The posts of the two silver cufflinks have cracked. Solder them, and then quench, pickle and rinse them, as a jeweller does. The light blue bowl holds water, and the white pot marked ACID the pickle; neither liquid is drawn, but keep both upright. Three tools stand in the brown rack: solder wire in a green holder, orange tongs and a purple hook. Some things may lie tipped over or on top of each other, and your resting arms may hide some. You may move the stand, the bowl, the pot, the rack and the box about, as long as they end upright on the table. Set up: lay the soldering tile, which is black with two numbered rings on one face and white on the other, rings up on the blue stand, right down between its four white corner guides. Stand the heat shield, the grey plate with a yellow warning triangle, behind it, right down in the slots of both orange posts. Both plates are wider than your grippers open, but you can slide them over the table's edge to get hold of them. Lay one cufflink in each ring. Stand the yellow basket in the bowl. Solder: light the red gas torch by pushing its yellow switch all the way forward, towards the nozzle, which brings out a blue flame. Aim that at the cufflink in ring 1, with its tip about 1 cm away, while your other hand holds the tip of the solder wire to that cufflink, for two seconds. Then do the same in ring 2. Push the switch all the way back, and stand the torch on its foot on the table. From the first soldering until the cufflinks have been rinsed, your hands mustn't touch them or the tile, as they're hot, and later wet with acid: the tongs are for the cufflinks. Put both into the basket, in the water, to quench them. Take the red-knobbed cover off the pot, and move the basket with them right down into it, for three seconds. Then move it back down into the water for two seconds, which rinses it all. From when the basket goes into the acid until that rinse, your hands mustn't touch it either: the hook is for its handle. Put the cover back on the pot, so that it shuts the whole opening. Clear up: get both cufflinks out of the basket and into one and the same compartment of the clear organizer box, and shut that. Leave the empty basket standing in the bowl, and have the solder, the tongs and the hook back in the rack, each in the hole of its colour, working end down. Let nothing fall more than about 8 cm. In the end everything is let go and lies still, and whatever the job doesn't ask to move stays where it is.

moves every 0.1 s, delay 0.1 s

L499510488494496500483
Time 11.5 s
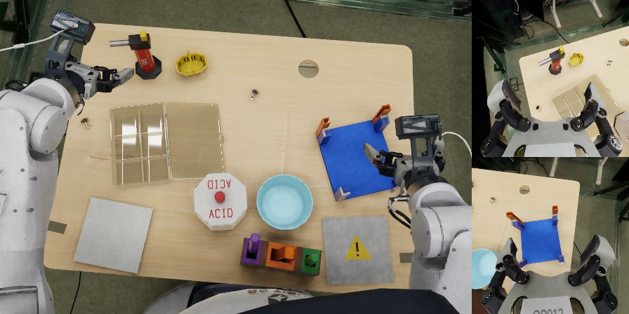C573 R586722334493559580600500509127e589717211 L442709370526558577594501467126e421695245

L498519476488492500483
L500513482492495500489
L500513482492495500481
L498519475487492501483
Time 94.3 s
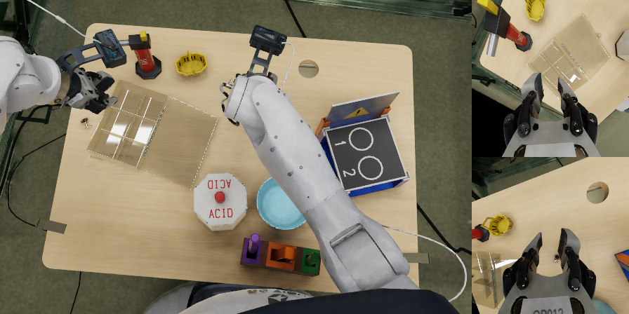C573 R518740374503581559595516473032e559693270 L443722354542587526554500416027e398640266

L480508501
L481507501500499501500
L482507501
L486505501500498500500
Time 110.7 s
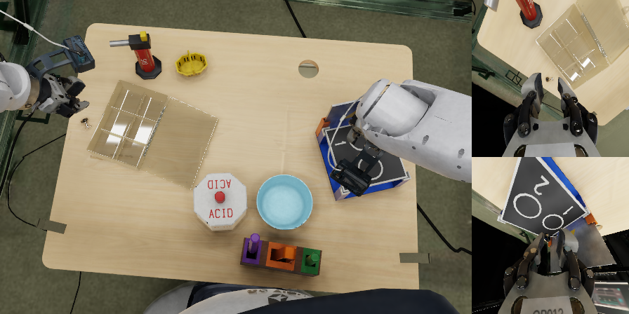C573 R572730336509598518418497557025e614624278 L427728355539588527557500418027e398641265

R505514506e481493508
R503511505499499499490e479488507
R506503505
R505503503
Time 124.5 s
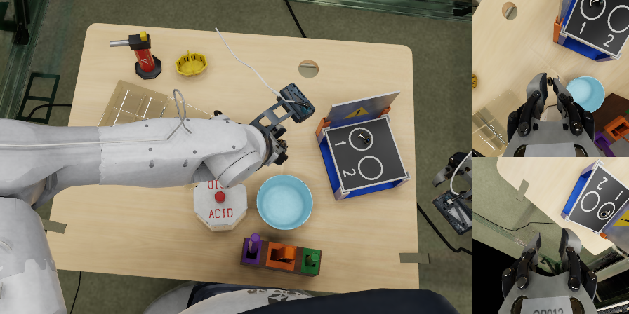C573 R605717307477597494439490579036e625602252 L533729334543582537563501423009e434646294

L523500495e517512503
L523500495499498499491
L528499496500497500491
L538497492500498500491
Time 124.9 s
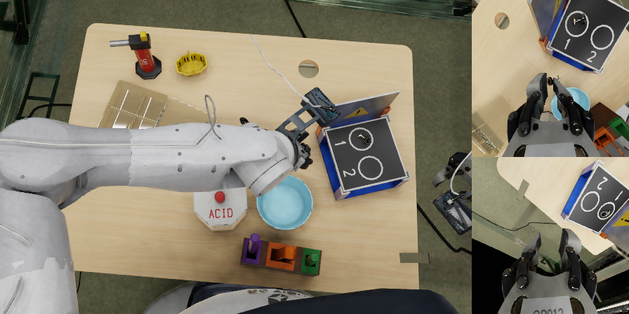C573 R605717307477597494439490579036e625602252 L544729332543582538566501425009e443650296

L522499496
L522499497500498500491
L528500497500497500491
L538498491499498499491e533512498
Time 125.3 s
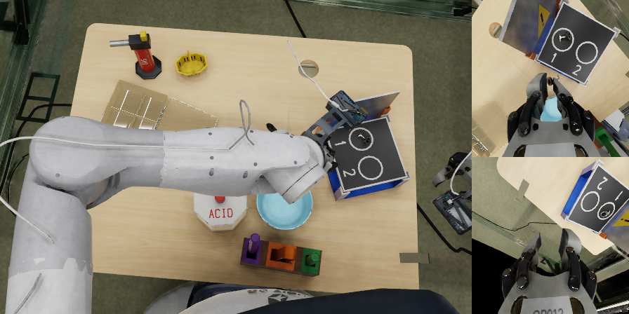C573 R605717307477597494439490579036e625602252 L555728330541582540568501427009e454652297

L522500496e520510498
L522500496499498500491
L528499497500497500491
L534498493
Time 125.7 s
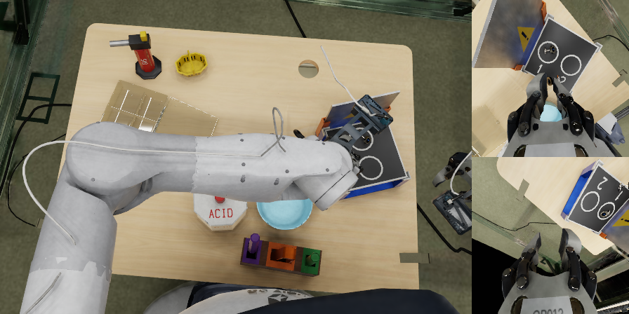C573 R605717307477597494439490579036e625602252 L566727328540582540570501429009e465654296

L522500496500498500491
L514507498
L511513498
L509514498
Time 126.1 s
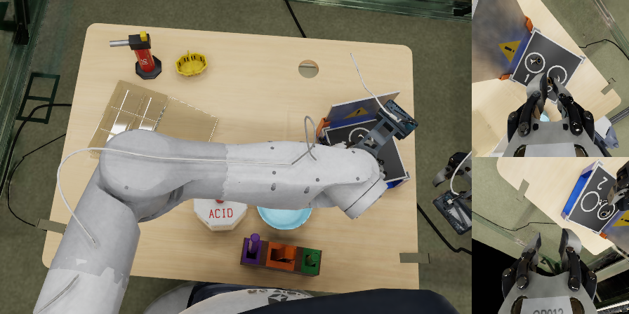C573 R605717307477597494439490579036e625602252 L576728326540582541571501430009e474656294

L507512499499499500491
L506509499e506511494
L503508500e503511495
L501509499
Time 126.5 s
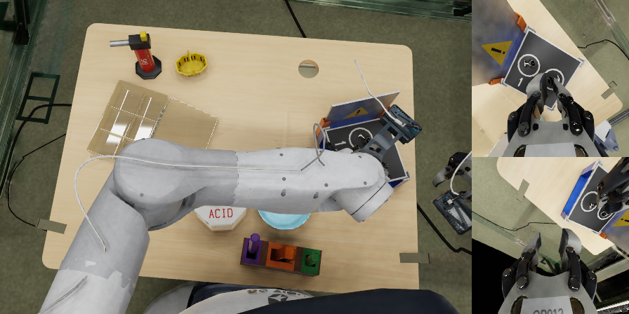C573 R605717307477597494439490579036e625602252 L578732326539582541572501430009e478659292

L499509500
L500508500
L500508500
L500505499
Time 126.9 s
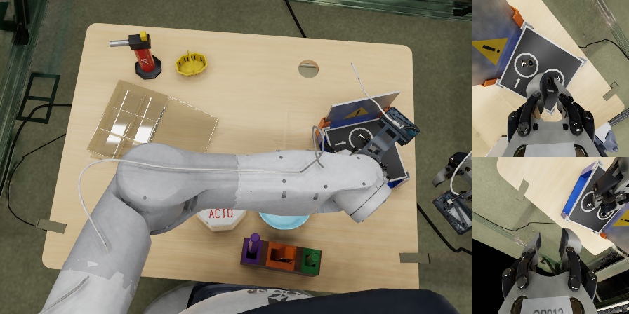C573 R605717307477597494439490579036e625602252 L579735326539582541572500431009e478661292

L499503499
hold
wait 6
L500499501500500500514
L500497500500500500509
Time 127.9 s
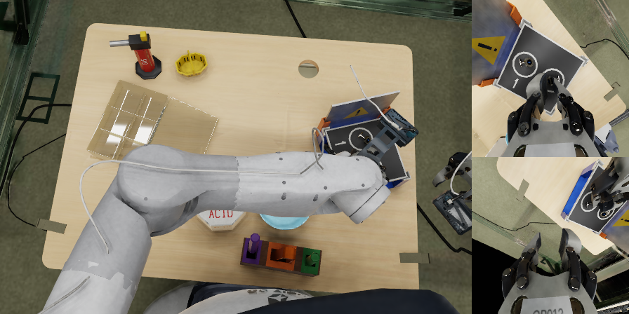C573 R605717307477597494439490579036e625602252 L579736326539582541572500431010e478662291

L500497500500500500507
L500497501
L498478502
L497459503500498500500
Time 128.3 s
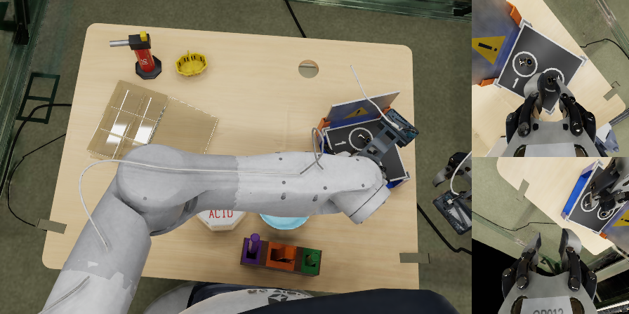C573 R605717307477597494439490579036e625602252 L578734325539583541572500431018e477661292

L488463510500495500500
L477477514499492502500
L470485517499491503500
L472486517499491502500e482497504
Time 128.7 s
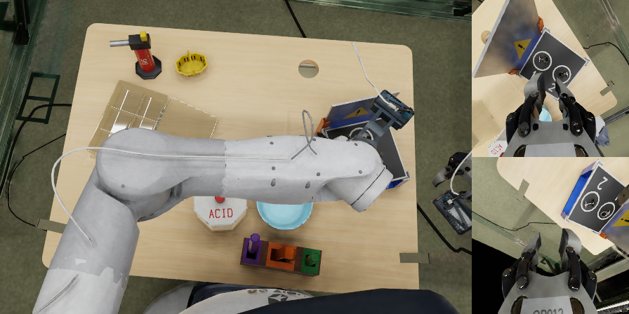C573 R605717307477597494439490579036e625602252 L571723330533584543578501437018e473655295

L470489517498490502500e481500503
L470492516497490501500
L481495510499494500500
L481495511499494500500
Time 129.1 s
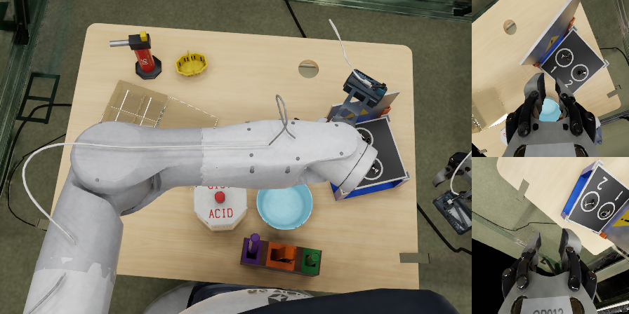C573 R605717307477597494439490579036e625602252 L559719336525586545585502448018e466653296

L475496513498492501500
L468495519498490501500
L480496512498494500500
L480498511498494500505
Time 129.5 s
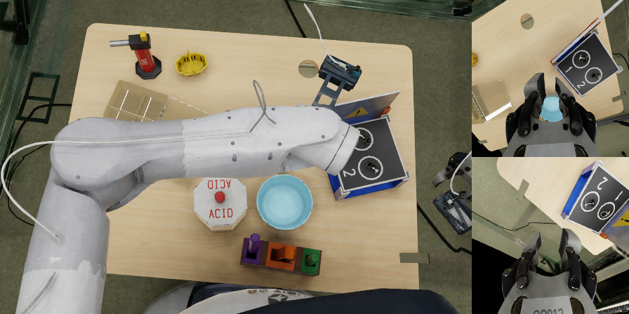C573 R605717307477597494439490579036e625602252 L549718342519587546591502458018e460652297

L474500514498492500505
L468501519498490500500
L481501511498494499500e489506498
L480502511498494499500e489508497
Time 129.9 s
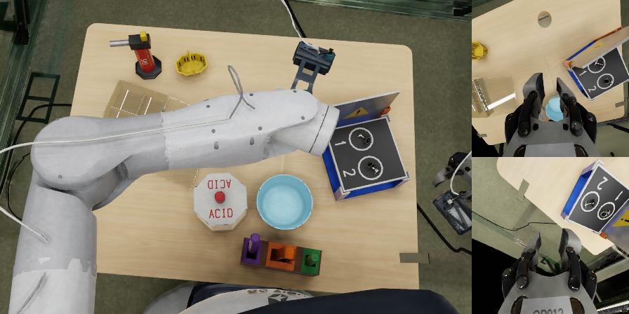C573 R605717307477597494439490579036e625602252 L539717348515588545594501467022e454652297

L474503514497492499500
L468503519497490499500
L479502512498493499500
L479503511498493499500
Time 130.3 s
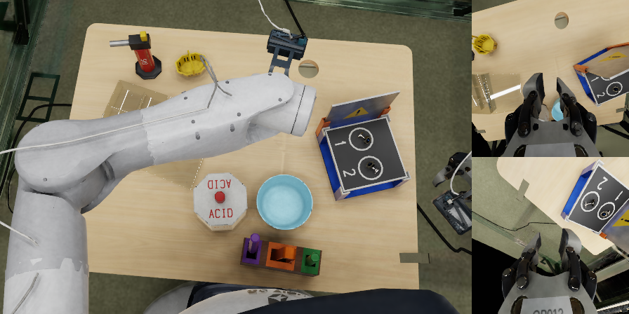C573 R605717307477597494439490579036e625602252 L528718354511589544597499477022e449653296

L474503513497492499500
L467504519497490500500
L479502512498494500500
L480503511498494499500e493506497
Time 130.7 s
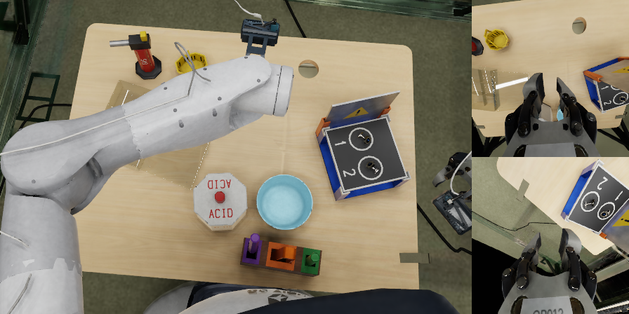C573 R605717307477597494439490579036e625602252 L518719360507590543599498488022e445654295

L474503514497492499500e492507496
L467504518497490499500
L479502512498493499500
L480503512498493499505
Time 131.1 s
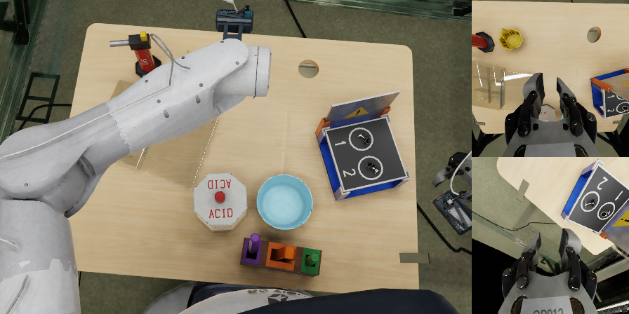C573 R605717307477597494439490579036e625602252 L508720365503591541600497499022e442655294

L475505514498492499505
L467506518498490500500
L479504512498494500500
L482507512500494500500
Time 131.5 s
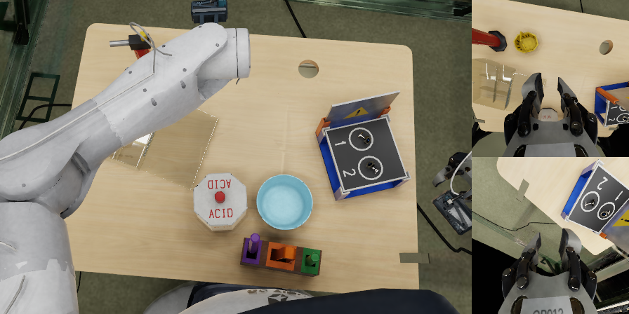C573 R605717307477597494439490579036e625602252 L498721371499592539600497509027e440655294

L478511516501493500500
L474514517501492501500
L482510512501494501500e503511498
L488510510502496501500e505512497
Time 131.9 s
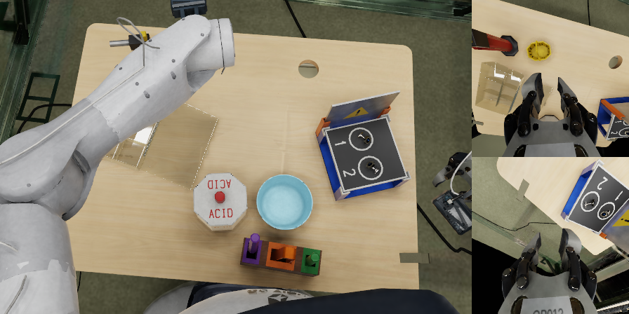C573 R605717307477597494439490579036e625602252 L489725378494591540598498519027e441657293

L491513508501496500500
L490512507501497501500
L492509507502498501500
L494508506502498501500
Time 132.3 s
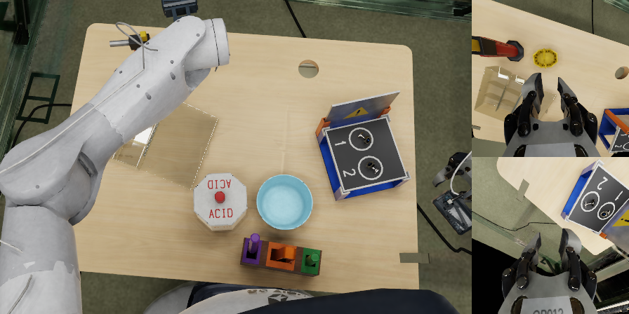C573 R605717307477597494439490579036e625602252 L484729381491590542597499523027e442661293

L495507504
L496506503500498501500
L496505503
L497505503501498500500
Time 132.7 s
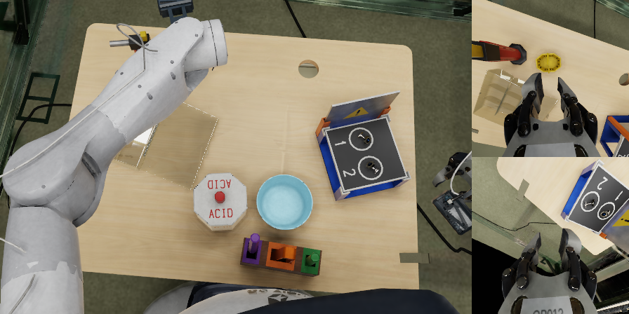C573 R605717307477597494439490579036e625602252 L482731383489589543597500526027e443662292

L496505504
L498505502
L500502500
hold
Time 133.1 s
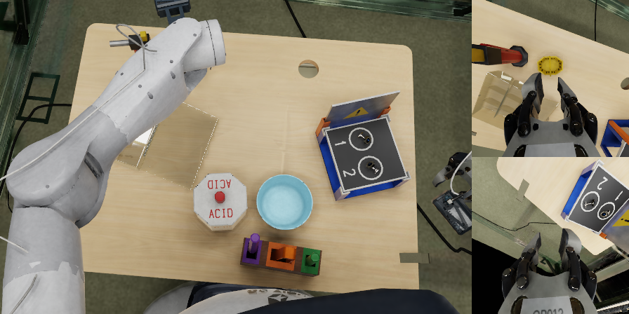C573 R605717307477597494439490579036e625602252 L480732385488589544596500527027e444663292

Le501505498
Le501505498
L503502498
L502502499
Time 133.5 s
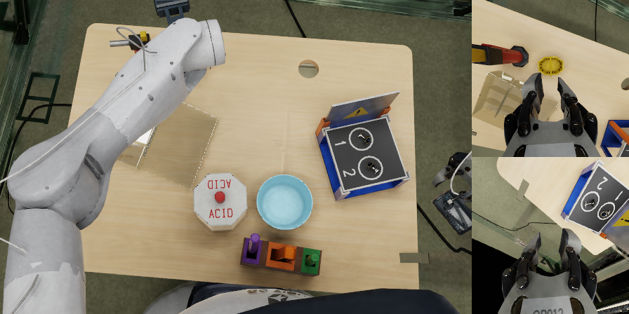C573 R605717307477597494439490579036e625602252 L480732385488589544596500527027e444664292

L502501499
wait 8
L499510504501500501500
L498517508
L496519507
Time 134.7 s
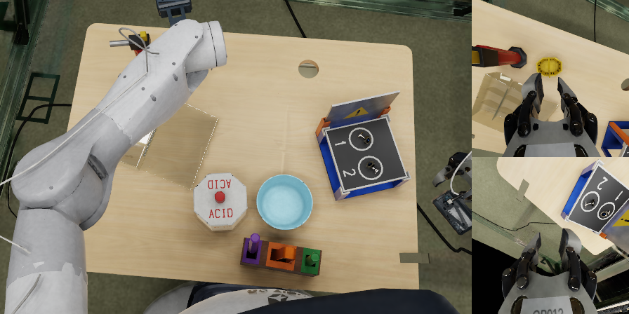C573 R605717307477597494439490579036e625602252 L481734386488588545596500527027e446664292

L495514506
L496511505
L498509504
L498507503
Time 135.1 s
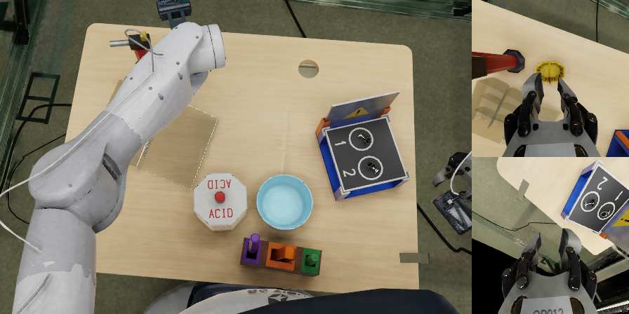C573 R605717307477597494439490579036e625602252 L480740388487588545596500527027e451666292

L498507503
L498507504
L498507503
L499505503
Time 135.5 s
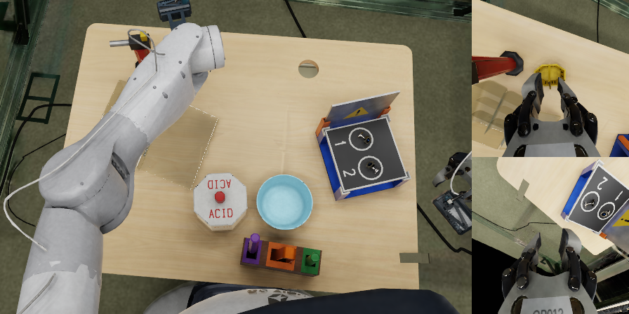C573 R605717307477597494439490579036e625602252 L479743389487588545596500527027e454667292

L499502502
hold
L499498501500499500473
L499498501500499500473
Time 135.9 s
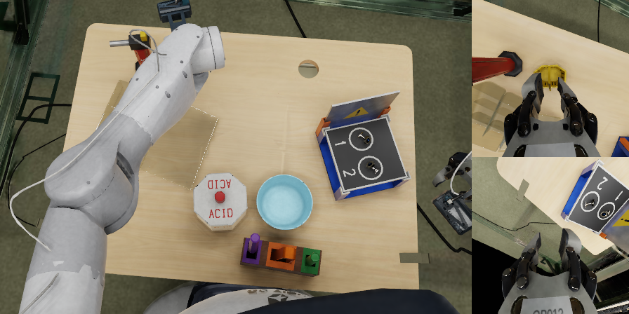C573 R605717307477597494439490579036e625602252 L479744389487589545596500527021e456667292

L500498501500499500485
L500498501
L500498502
L499498502
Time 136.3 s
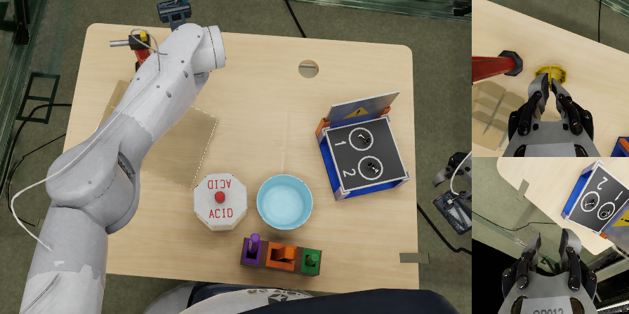C573 R605717307477597494439490579036e625602252 L479744389487589544596501528003e456667292

L499498501
L500498501
hold
hold
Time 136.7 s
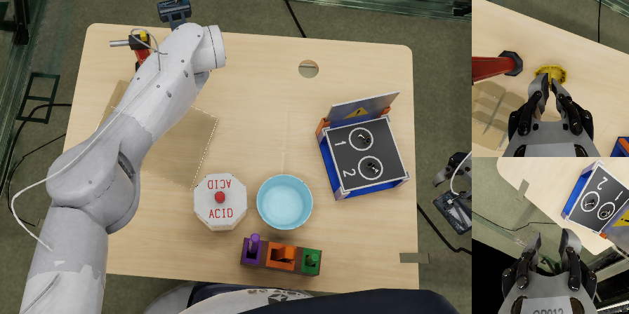C573 R605717307477597494439490579036e625602252 L479744390487589544596500528003e455666292

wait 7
L501482497500501500497
L503464494500502500497
L511466488502507500497
L519479478502510500497
L520490472500510500497
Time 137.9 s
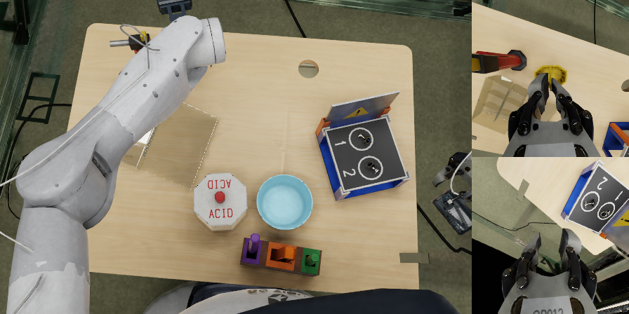C573 R605717307477597494439490579036e625602252 L482733386489588545597500524003e446664292

L520492471499510500497
L519492470500511501497
L519494470500511501497e484507491
L520496469500510500497e487510491
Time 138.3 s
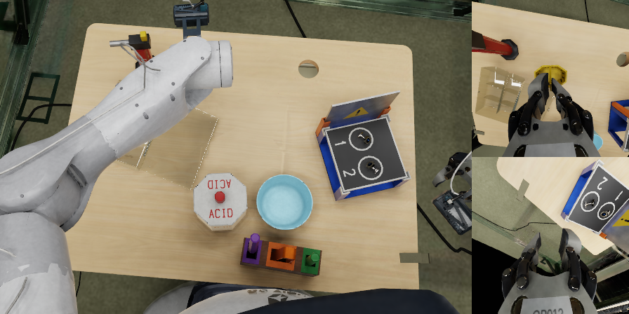C573 R605717307477597494439490579036e625602252 L490728374495588546600501510003e437664290

L522497468500510499497
L520496469500510500497
L519499468500510500497
L520500468500511500497
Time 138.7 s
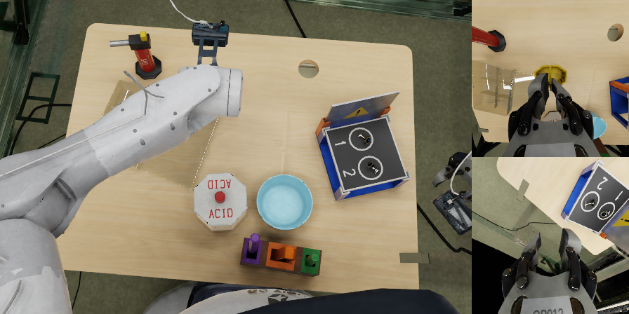C573 R605717307477597494439490579036e625602252 L498726362502588547600500496003e432666287

L520502468499511500497
L519502468500510500497e497512493
L519502468500510501497e498514492
L521503466499511500497
